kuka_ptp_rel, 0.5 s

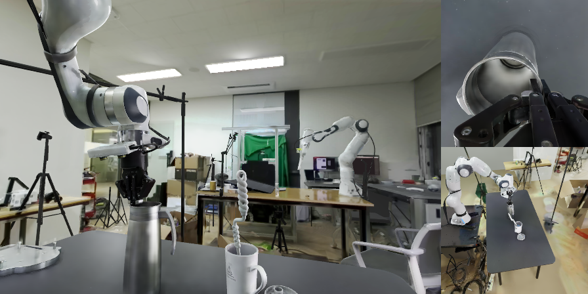R joints 3 17 14 -120 -11 134 24, 552 150 214, -1 -8 -100, 0 100 -8, 5. Camera 92 -317 344, 91 41 8, 41 -91 1

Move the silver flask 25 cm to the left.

PTP_REL {A1 2.61, A2 -0.58, A3 1.30, A4 3.48, A5 0.61, A6 -4.33, A7 2.92}
GRIP(0.2)
